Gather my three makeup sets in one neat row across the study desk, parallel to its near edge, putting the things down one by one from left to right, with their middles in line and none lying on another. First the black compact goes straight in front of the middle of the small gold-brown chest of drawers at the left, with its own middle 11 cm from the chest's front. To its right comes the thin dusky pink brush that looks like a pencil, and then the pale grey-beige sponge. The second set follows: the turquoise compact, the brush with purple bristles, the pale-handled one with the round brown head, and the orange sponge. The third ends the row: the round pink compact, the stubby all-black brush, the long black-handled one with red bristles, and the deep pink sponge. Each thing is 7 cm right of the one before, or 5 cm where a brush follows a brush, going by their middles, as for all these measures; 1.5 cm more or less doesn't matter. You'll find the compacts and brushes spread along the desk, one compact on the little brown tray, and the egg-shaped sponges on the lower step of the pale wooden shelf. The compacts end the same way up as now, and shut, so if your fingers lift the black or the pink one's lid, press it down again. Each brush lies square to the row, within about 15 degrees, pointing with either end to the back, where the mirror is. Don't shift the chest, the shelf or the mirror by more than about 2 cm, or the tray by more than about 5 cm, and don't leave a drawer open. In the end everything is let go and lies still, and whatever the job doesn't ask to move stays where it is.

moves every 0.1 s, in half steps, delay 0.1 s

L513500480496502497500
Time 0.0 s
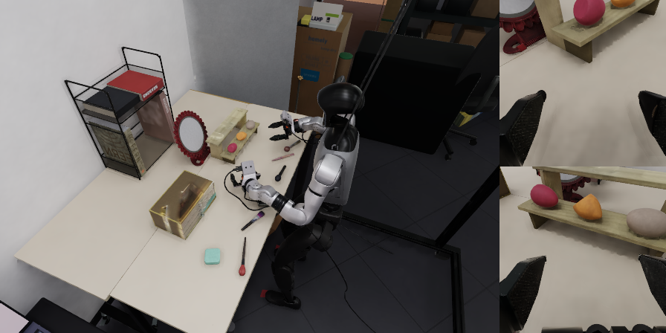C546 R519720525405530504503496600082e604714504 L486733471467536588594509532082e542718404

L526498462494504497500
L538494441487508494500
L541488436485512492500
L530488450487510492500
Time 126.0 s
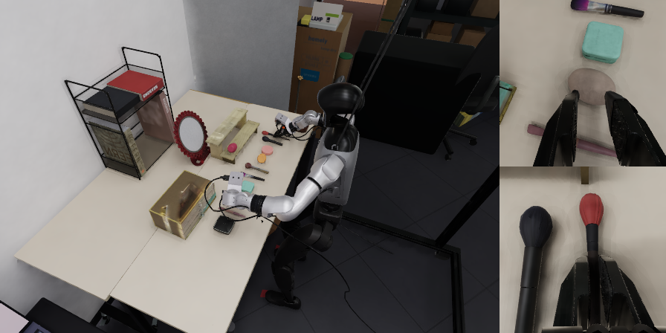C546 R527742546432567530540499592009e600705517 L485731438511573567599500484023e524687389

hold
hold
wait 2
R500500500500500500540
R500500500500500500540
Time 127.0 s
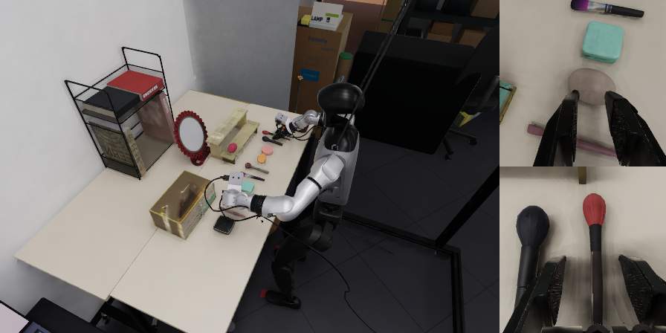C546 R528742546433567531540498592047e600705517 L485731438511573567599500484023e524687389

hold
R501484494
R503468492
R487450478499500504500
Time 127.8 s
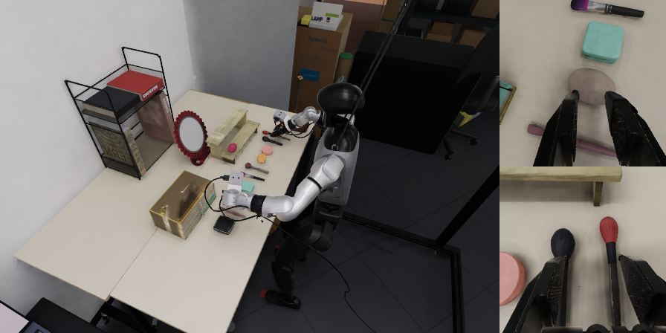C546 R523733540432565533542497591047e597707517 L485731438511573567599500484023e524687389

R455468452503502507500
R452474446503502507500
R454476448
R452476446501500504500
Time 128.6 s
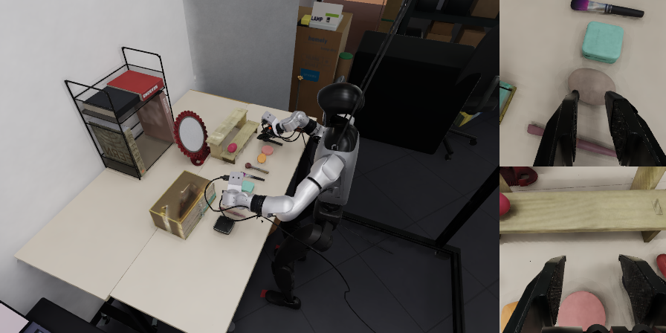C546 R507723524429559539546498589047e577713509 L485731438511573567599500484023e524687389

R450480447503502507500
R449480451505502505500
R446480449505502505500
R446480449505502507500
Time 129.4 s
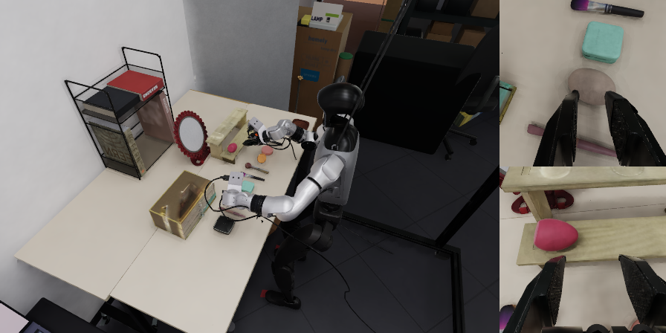C546 R491718509428554543550498587047e562712499 L485731438511573567599500484023e524687389

R472486471
R474490475
R475490478
R475490478503498505500
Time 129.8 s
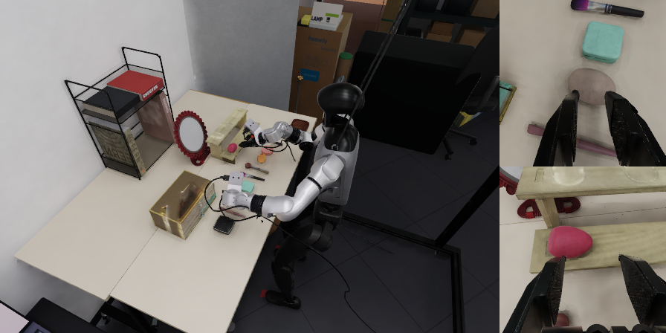C546 R487718506429554545552497586047e558710497 L485731438511573567599500484023e524687389

R476490476503496505500
R477488478503496505500
R477486478503496507500
R479486478503496507500
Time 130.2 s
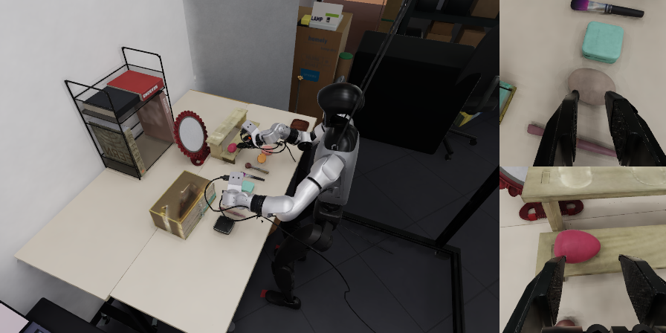C546 R485718505429554546552496585047e556709495 L485731438511573567599500484023e524687389

R483486481503496505500
R486486484501496504500
R490486484501496504500
R490486486501496506500
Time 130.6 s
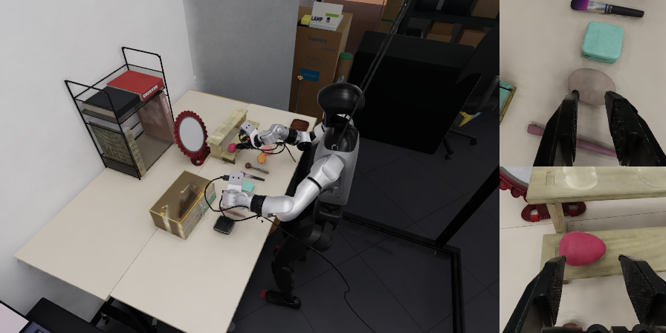C546 R484719504429553546552496585047e556709495 L485731438511573567599500484023e524687389

R490484486501496506500
R490486484501496504500
R494488489
R497494493
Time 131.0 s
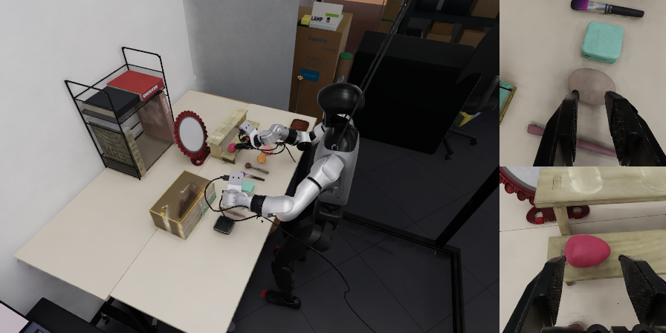C546 R483717503428552545551497586047e555708495 L485731438511573567599500484023e524687389

R499498496
hold
hold
hold
R489514506500500500525
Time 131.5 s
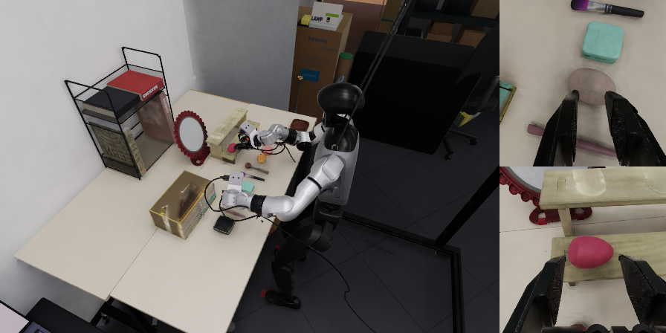C546 R482717502427552545551497586047e555708494 L485731438511573567599500484023e524687389

R480528513500500500525
R484526512500500500513
R485524516
R484524514
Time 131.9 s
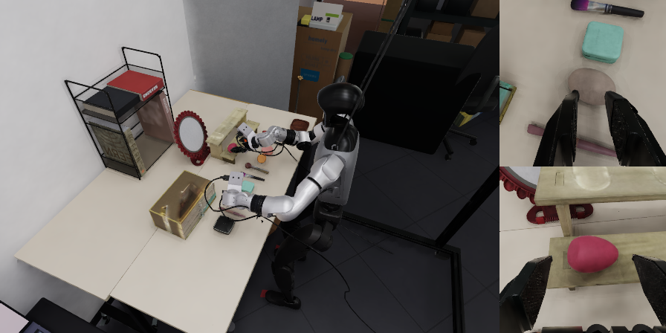C546 R480721503427552544550498586071e555708495 L485731438511573567599500484023e524687389

R483528516
R490518513
R490514511
R490510511
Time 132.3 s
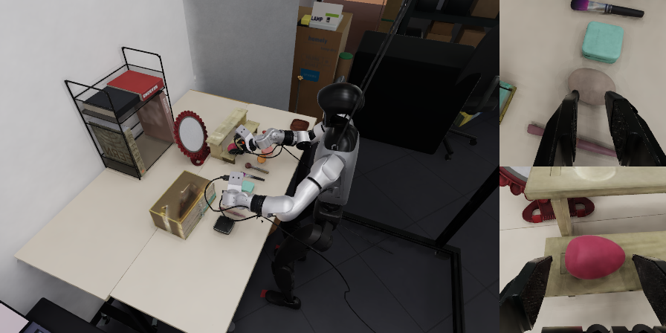C546 R477725504427552544550498586071e554707495 L485731438511573567599500484023e524687389

R490512511
R492512511
R490512511
R491512509
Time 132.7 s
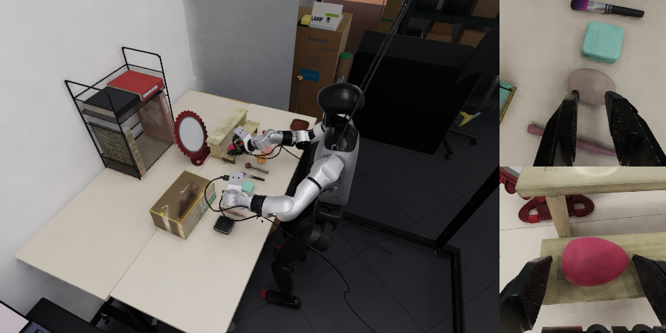C546 R476727505427552544551498586071e554707495 L485731438511573567599500484023e524687389

R494508509
R497504504
hold
hold
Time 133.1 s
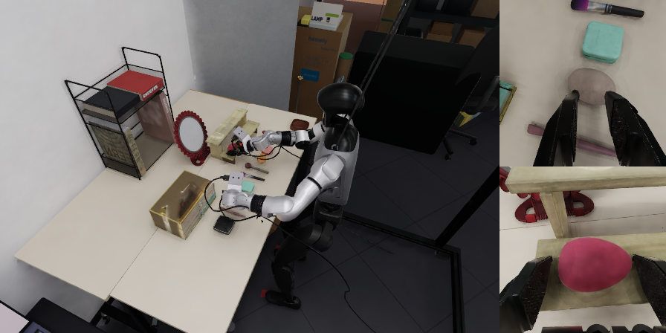C546 R475728506427552545551497586071e553706495 L485731438511573567599500484023e524687389

hold
R500498502502500500465
R500500502502500500465
R500500502500500500478
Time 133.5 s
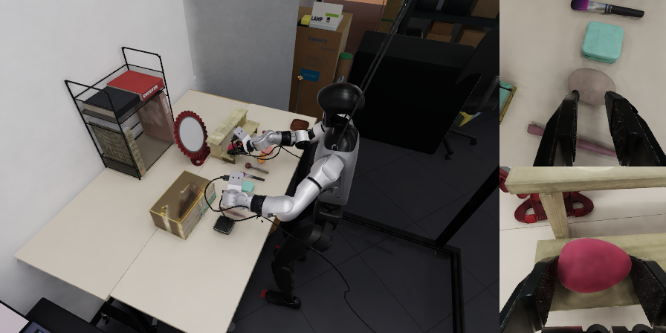C546 R475728506427552545551497586050e553706495 L485731438511573567599500484023e524687389

R500500502500500500494
hold
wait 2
R508484501500500500506
R514470500
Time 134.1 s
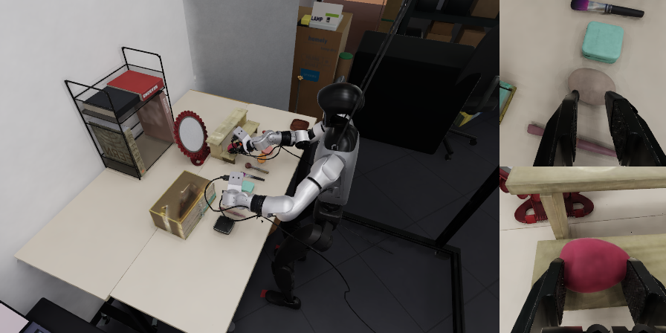C546 R475728506427552545551497586041e553706495 L485731438511573567599500484023e524687389

R534468518
R551482535
R563492551498498500500
R559494548498494502500
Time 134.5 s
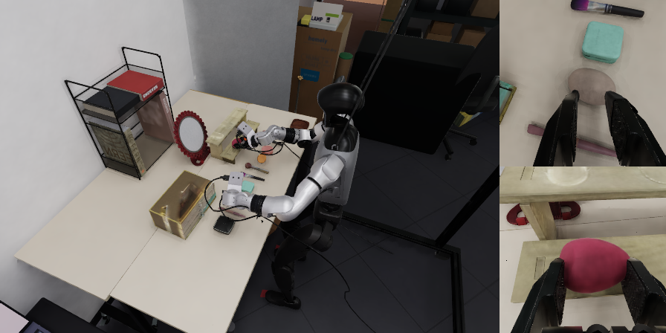C546 R481724511427551546551496586041e557708499 L485731438511573567599500484023e524687389

R552496543498494502500
R550498543498496502500
R553502545496496501500
R551504545
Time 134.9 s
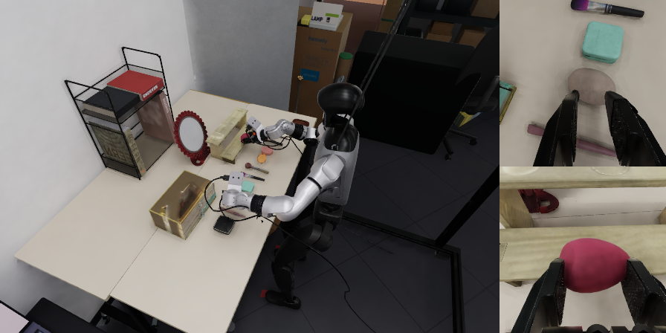C546 R491724520426551544549495587041e567711506 L485731438511573567599500484023e524687389

R551504547495496503500
R553506549497496504500
R551504549
R549502548497498504500
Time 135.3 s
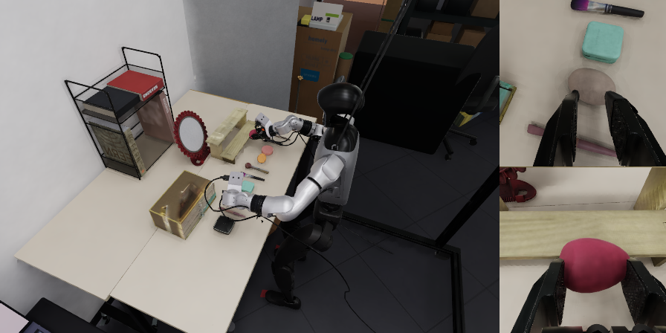C546 R500726529426552542547495588041e577711512 L485731438511573567599500484023e524687389

R552506553498496502500
R552506555
R550504553
R554508555497498504500
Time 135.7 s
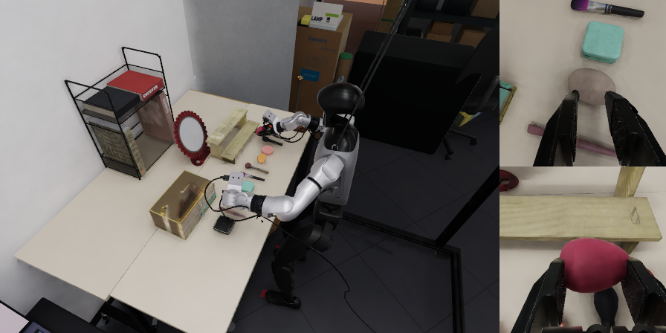C546 R509728537425553540544496590041e588709516 L485731438511573567599500484023e524687389

R552506555
R553506561
R556510564499500504500
R555510564
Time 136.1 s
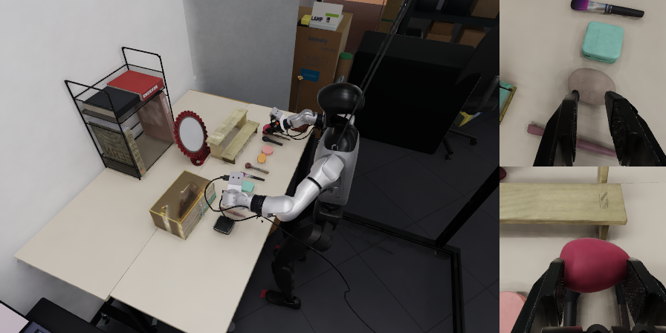C546 R517730544423553536542498591041e596706518 L485731438511573567599500484023e524687389

R554510566
R554512566504502503500
R558514566
R539506545
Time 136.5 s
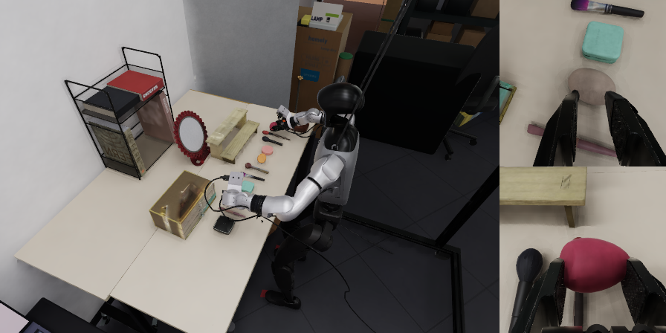C546 R526733553422552535540499591041e603703518 L485731438511573567599500484023e524687389

R534508538502502500500
R533512536
R536516538
R533514534
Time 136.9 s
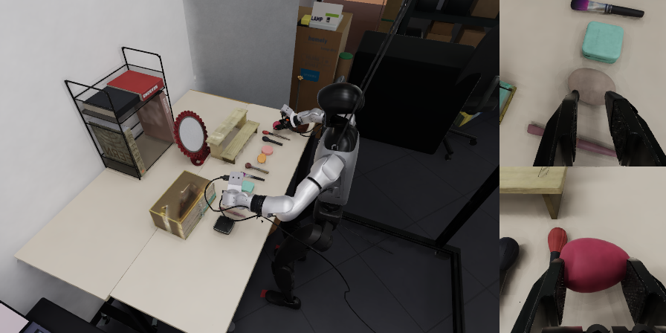C546 R530735558421551534539500592041e604702518 L485731438511573567599500484023e524687389

R528510529
R523512522
R520516515
R516518513
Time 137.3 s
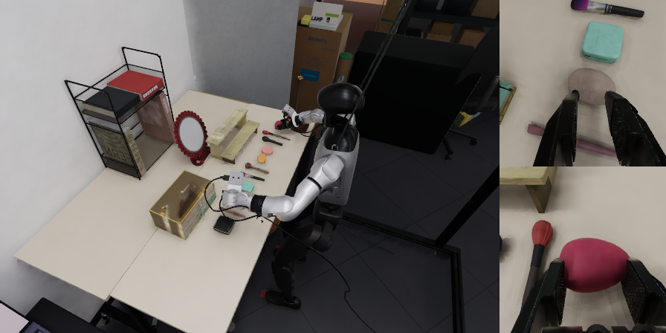C546 R532737560421551535540499592041e605702518 L485731438511573567599500484023e524687389

R515518510
R512516512
R512512512
R513506510
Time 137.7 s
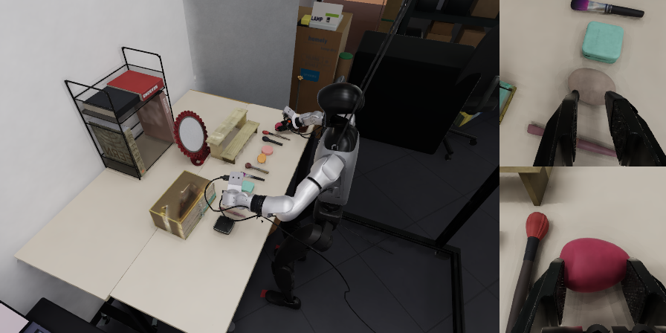C546 R532740561421551535540499592041e604703517 L485731438511573567599500484023e524687389

R513504508
R513502508
R513502508
R513502508
R511500510
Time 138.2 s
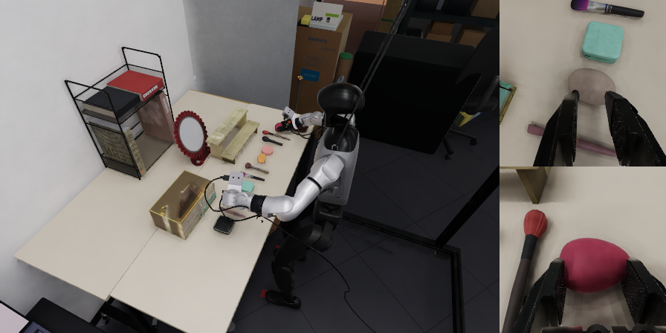C546 R533741561421551535540499592041e604703517 L485731438511573567599500484023e524687389

R509498508
R505500505
R502498502
hold
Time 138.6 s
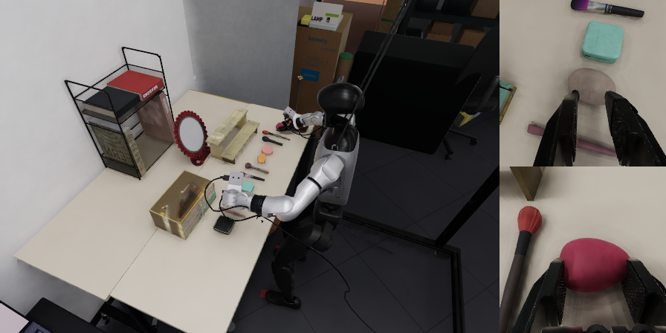C546 R534741562422551536541499591041e604703517 L485731438511573567599500484023e524687389

hold
R500500500500500500530
R500500500500500500530
R500498500500500500519
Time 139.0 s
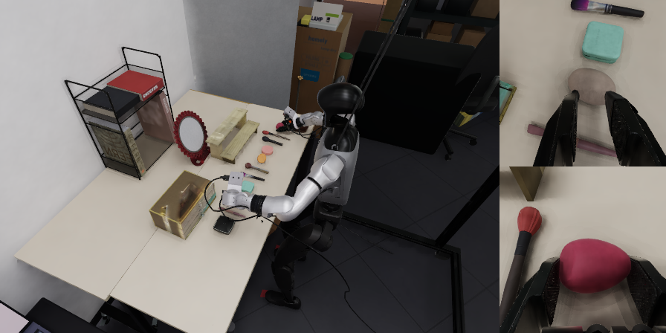C546 R534741562422551536541498591059e604703517 L485731438511573567599500484023e524687389

hold
hold
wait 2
R502486500
R502470498
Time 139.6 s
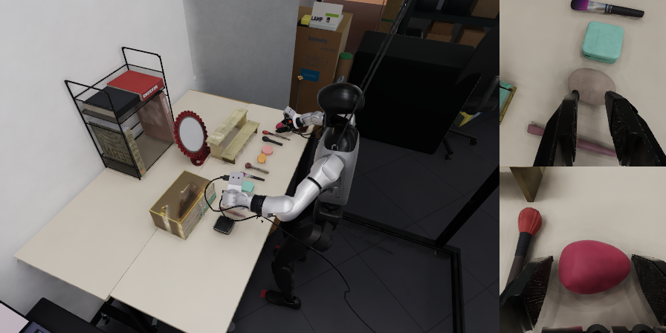C546 R534740562422551536541498591070e605703517 L485731438511573567599500484023e524687389

R505446497
R507432493
R516416490
R520408487
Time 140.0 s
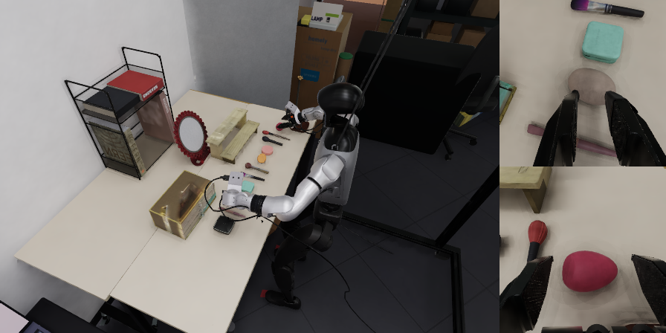C546 R536732561423552536541497591070e608699518 L485731438511573567599500484023e524687389

R514436490
R499462496
R496488499
R500496502
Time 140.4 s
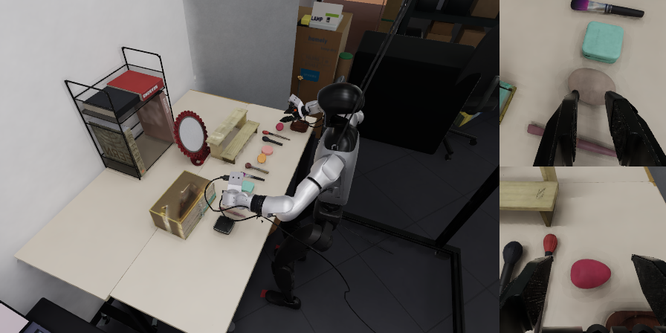C546 R538723560422552535540498592070e612694519 L485731438511573567599500484023e524687389

R500496502
hold
hold
hold
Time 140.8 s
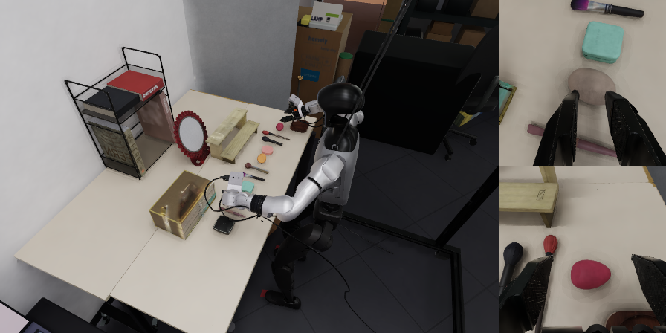C546 R538722560422551535540498591070e612694519 L485731438511573567599500484023e524687389

hold
hold
hold
hold
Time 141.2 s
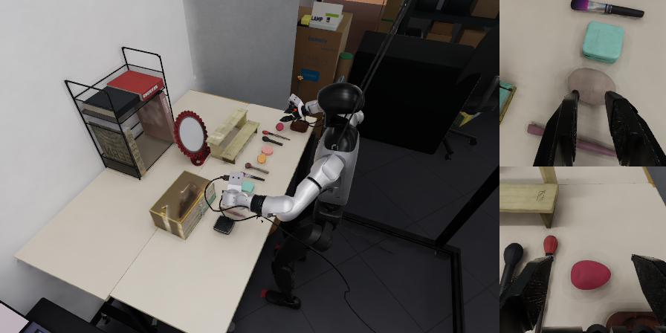C546 R538722560422551536541498591070e612694519 L485731438511573567599500484023e524687389

hold
hold
hold
hold
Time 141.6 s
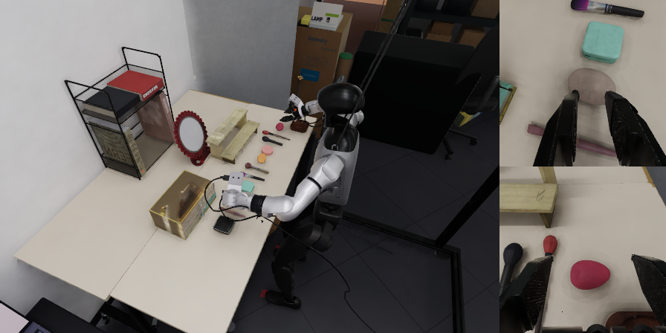C546 R538722560422551536541498591070e612694519 L485731438511573567599500484023e524687389

hold
hold
hold
hold
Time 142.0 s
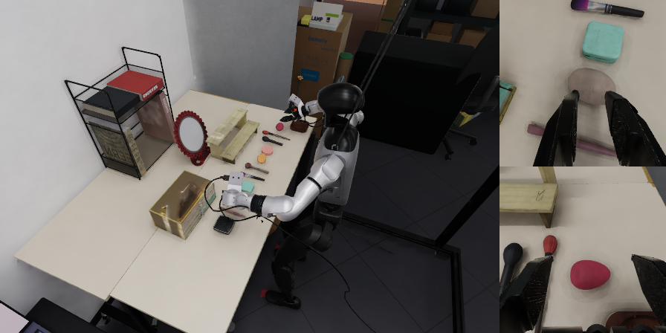C546 R538722560422551536541499591070e612694519 L485731438511573567599500484023e524687389

done
